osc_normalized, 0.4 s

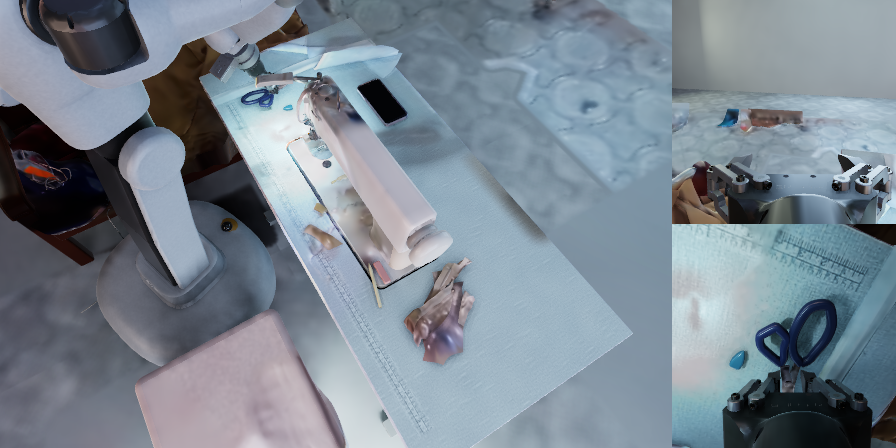R 412 -40 29, 38 4 -92, 1 100 5, 24. L 536 218 202, 95 -14 -29, -15 -99 -1, 102. Camera -165 -776 945, 35 31 -89, 65 -76 -1

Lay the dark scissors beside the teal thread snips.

[0.004, 0.002, -0.064, -0.001, 0.003, 0.002, 1.00, 0.000, 0.000, 0.000, 0.000, 0.000, 0.000, -1.00]
